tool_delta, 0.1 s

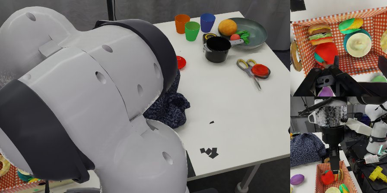R -355 761 492, -3 100 -1, -99 -3 -14, 69. Camera 965, 0 75 66, 100 0 0

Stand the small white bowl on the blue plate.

R491509491503500487520
